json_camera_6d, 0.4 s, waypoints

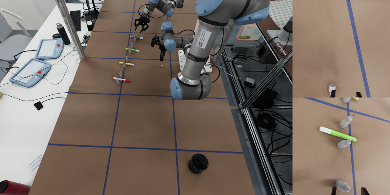R -77 -618 1526, -48 63 61, -88 -36 -32, 47. L 134 -327 1372, -2 48 87, 29 -84 47, 40. Camera 1006, 0 -57 -82
{"right": {"position": [-0.077, -0.618, 1.526], "rotation": [-0.022, 0.689, -0.725, -0.878, -0.360, -0.316], "gripper": 0.047}, "left": {"position": [0.134, -0.327, 1.372], "rotation": [-0.958, -0.259, 0.125, 0.287, -0.835, 0.469], "gripper": 0.040}}

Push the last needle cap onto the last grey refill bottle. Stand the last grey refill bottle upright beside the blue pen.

{"right": {"position": [0.012, -0.546, 1.535], "rotation": [0.200, 0.875, -0.441, -0.901, -0.013, -0.433], "gripper": 0.047}, "left": {"position": [0.142, -0.299, 1.364], "rotation": [-0.893, -0.367, 0.262, 0.451, -0.732, 0.511], "gripper": 0.040}}
